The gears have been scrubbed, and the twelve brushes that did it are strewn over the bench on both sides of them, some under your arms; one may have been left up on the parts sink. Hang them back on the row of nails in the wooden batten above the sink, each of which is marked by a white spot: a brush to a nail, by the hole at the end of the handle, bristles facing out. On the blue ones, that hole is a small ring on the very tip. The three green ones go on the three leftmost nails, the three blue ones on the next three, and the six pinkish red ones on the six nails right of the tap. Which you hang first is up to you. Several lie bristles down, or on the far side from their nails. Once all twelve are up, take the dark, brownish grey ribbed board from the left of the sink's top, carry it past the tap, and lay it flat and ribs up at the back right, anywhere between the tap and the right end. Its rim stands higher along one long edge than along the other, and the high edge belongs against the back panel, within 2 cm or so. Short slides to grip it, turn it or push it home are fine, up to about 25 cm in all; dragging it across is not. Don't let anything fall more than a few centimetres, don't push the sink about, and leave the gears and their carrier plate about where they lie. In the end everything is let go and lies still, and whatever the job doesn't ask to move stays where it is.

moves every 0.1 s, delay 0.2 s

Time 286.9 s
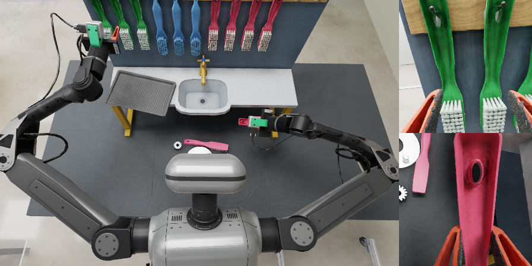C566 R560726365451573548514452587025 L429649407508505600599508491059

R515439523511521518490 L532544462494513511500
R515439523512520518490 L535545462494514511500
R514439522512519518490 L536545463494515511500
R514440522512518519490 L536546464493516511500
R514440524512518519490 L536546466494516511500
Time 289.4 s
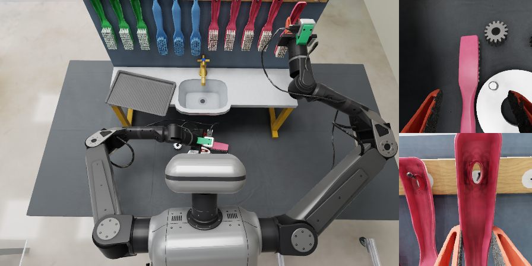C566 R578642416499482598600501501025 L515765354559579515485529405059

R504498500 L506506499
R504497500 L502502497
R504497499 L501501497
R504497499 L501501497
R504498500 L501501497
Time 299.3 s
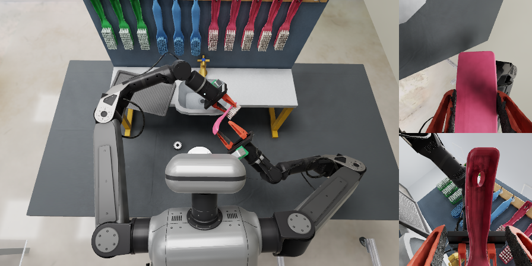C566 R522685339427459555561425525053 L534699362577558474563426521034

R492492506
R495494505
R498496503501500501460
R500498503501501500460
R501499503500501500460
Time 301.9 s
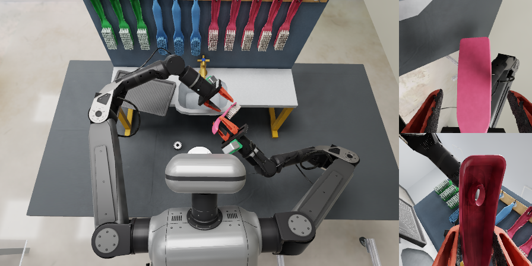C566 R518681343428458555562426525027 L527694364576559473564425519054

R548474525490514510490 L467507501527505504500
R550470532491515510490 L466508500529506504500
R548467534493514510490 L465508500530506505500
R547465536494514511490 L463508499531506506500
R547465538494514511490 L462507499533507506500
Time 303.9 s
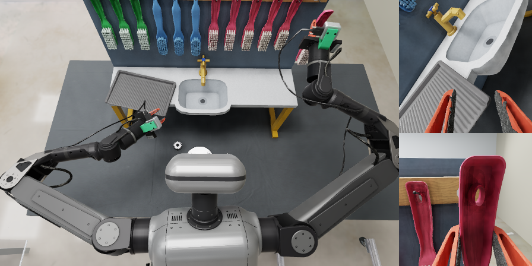C566 R596636407516482597599500484027 L465710363560530574544565438035

R495509518 L469512495524500515500
R496506513 L470512496523500515500
R497505510 L470514497522499516500
R496504507 L473515499519499516500
R497503506 L476516501516500515500
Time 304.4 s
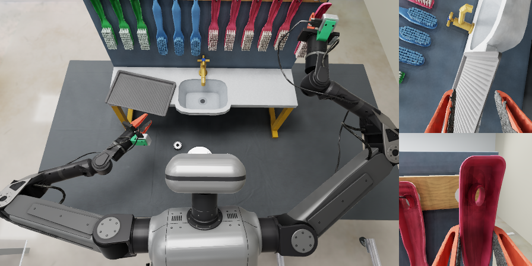C566 R596637415516482597599500484027 L452713360558507581523594476035

R497502506 L479513507512499513500
R498502505 L481512512509497512500
R497502503 L489507508505498507500
R497501502 L495504503
R498501502 L499502500
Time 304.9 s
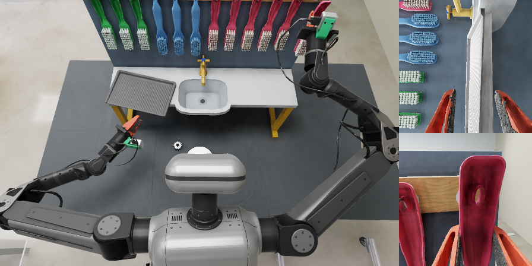C566 R596637417516481597599500484027 L443717362556500583501600500035

R498501502 L499502500
R498501501 L499502500
R498501501 L499502500
L499502501
hold
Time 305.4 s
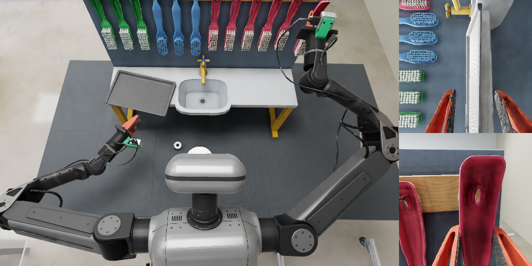C566 R596638417516481597599500484027 L442718363556500583500600500035

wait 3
R501501500
R502503501
R502503502
R503503503
R502502503
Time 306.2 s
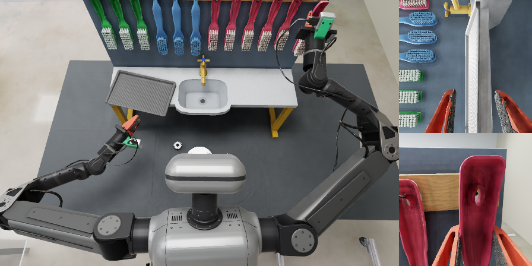C566 R595638417515481597599500485027 L442718363556500583500600500035

R501501503
R500501503
R499500504
R499500504
R499500504
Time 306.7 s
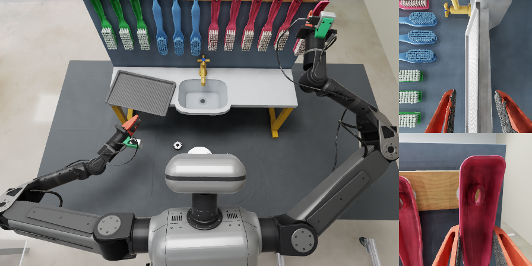C566 R596639419515481597599500484027 L442718363556500583500600500035

R499500504
R500500504
R500500502
hold
hold
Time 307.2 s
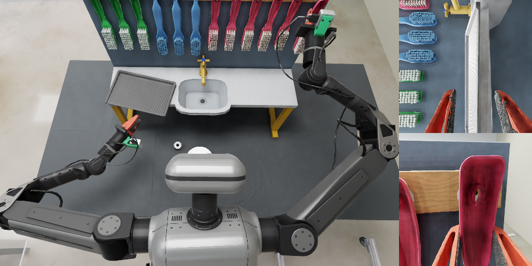C566 R596639421515481597599500484027 L442718363556500583500600500035

hold
R499500503
R498501506
R498503509
R498504510
R499505509
R499504507
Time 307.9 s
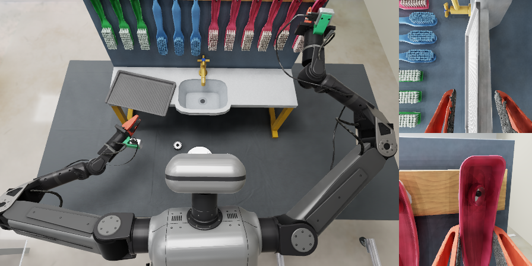C566 R596639423515481597599500484027 L442718363556500583500600500035

R499503504499500500521
R499501501499500500521
R500501500500500500518
hold
hold
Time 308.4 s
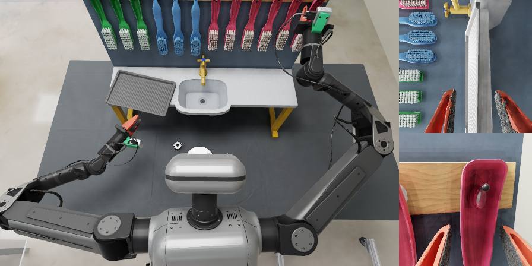C566 R596640426515481597599500484045 L442718363556500583500600500035

hold
hold
R500501495
R499501491
R500502479
R503503470
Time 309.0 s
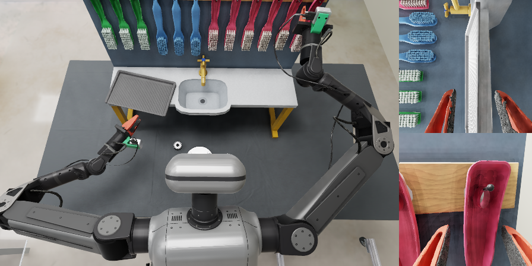C566 R594640425514481597599499485047 L442718363556500583500600500035

R501514467495500501533
R499523468491500502533
R496532467486499502520
R493537466482498501500
R491540463479498502500
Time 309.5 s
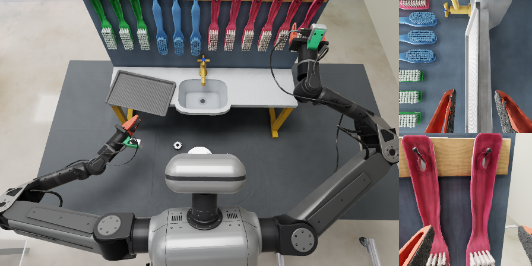C566 R591649412513491599599499487078 L442718363556500583500600500035

R490541461478498502500
R488541461477497502500 L505500506
R488541462477498502500 L509500513
R488541462477498501500 L515499520
R486542462477497501500 L517496524
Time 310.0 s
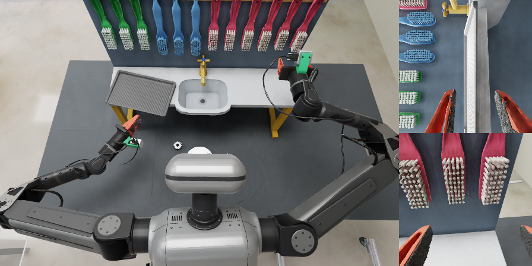C566 R584672394508531595600499492079 L443719364556501583499600499035

R485542462476497501500 L517495524
R485542462476498501500 L516495522
R485538466478498501500 L512496517
R485536469480497501500 L510496512
R488530475484497501500 L506496508
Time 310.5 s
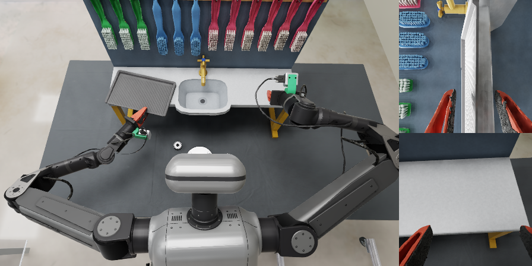C566 R577693375503567574600500497079 L449720374556501583499600499035

R491526480487498500500 L504496507
R495515489493499500500 L501496504501500499465
R497506495497499499500 L500496502501500499465
R499502498 L500496501501500500479
L499498501500499500493
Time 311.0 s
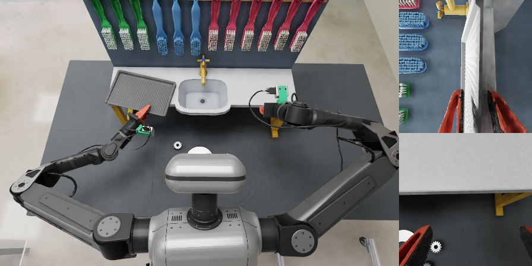C566 R573704366499581559600501500079 L452719377556500583500600500015

L499498501500499500493
L500499501500500500493
hold
hold
hold
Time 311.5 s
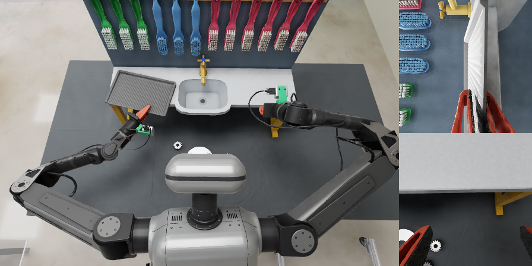C566 R572704366500581558600500500079 L452719377556500583500600500008

hold
L499496501
L500491500500499500493
L501487500501495500493
L503485499501491500493
L507486499502487500493
L513487498503485500493
L516490497503484500493
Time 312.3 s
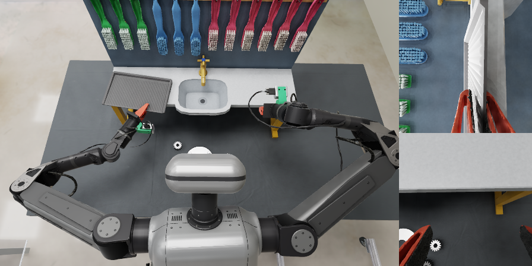C566 R572704366500581558600500500079 L450717378546503589500600497008

L518495496502485499493
L517500496502487499493
L516502497502489500493
L513503497502493500493
L511503497503497499493
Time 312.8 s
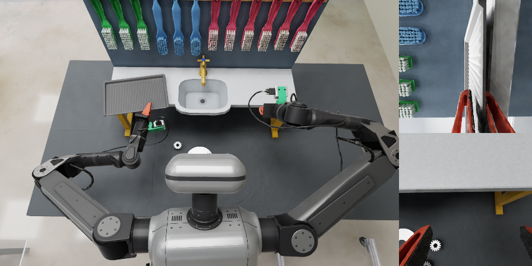C566 R572704366500581558600500500079 L452717379517502599500600498008

L506504498
L503503499
L502502498
L502501498
L502500498
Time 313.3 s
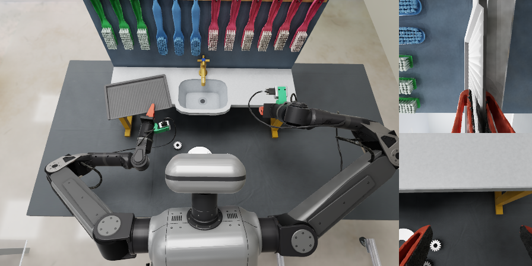C566 R572704366500581558600500500079 L455718378512499599500600501008

L502500499
L502500498
L502500499
hold
hold
hold
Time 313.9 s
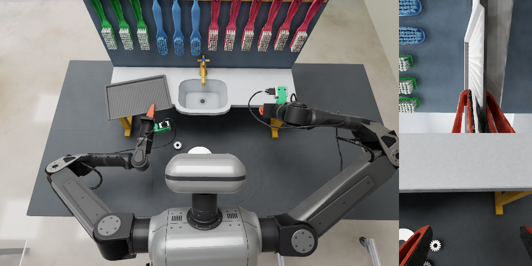C566 R572704366500581558600500500079 L455719378512499599500600501008

L501500499500500500527
L501500500500500500527
L500499500500500500520
hold
L498499500
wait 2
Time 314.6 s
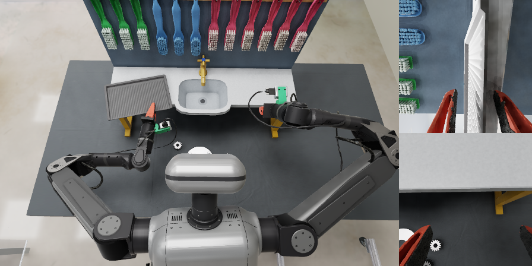C566 R572704366500581558600500500079 L456719378512499599501600501033

L494500495500502500500
L488500491500504500500
L468500487500508501500
L453501484499512501500
L435502486499512503500
L429502489500512503500
L435502494500509503500
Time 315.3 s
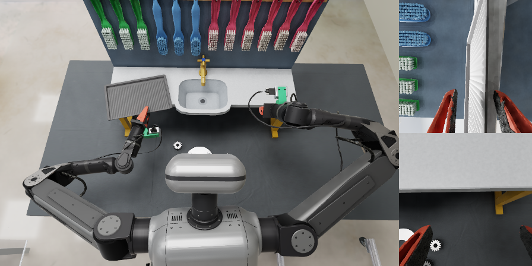C566 R572704366500581558600500500079 L448718372531499595503600501033

L444502497500506504500
L464500500501504503500
L476499502501502503500
L489499502501501502467
L495499502501500502467
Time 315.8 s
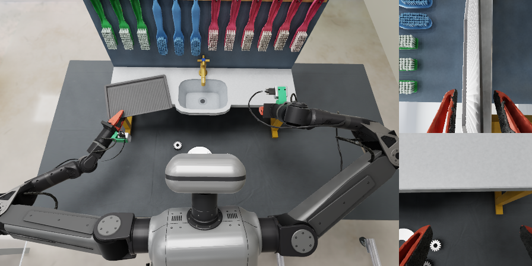C566 R572704366500581558600500500079 L425719369545500589501600499033

L497499501500500500481
L498500501500500500493
L498500501500500500493
L498500501500499500493
hold
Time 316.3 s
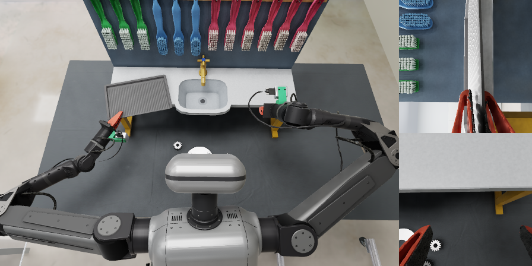C566 R572704366500581558600500500079 L424719369547500588500600500008

hold
hold
hold
L499495500
L499491500
L502487494
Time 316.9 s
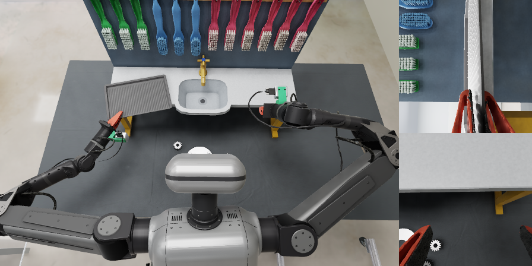C566 R572704366500581558600500500079 L424719370546500589500600500008

L505483489
L514483479
L521483473
L532486469502502500493
L539489468501504500493
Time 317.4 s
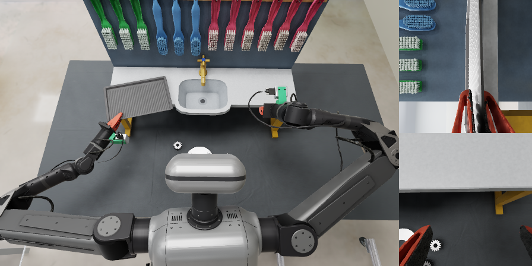C566 R572704366500581558600500500079 L426715365545501589500600498008

L550489473501507499493
L556489478502508499493
L562490486502510499493
L566492489502511498493
L565490494502510498493
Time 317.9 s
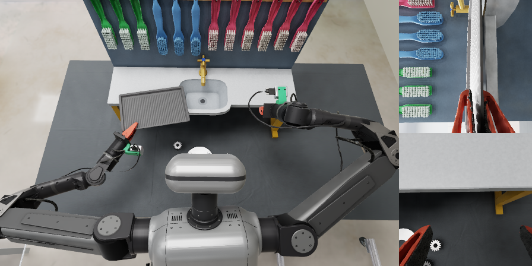C566 R572704366500581558600500500079 L446712353551502586499600498008

L565489495503510498493
L565488496503510498493
L564489496503509498493
L564488496503507498493
L564489496503506498493
